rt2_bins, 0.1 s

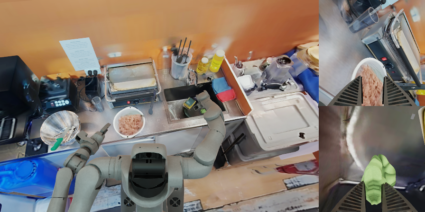R 627 -470 62, 21 -37 -91, 91 40 5, 32. L 306 286 373, 79 -20 -57, 43 -47 77, 42. Camera -161 -30 1450, 51 -1 -86, 1 -100 2

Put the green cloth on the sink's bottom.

0 128 128 127 128 128 128 190 128 128 128 128 128 128 162
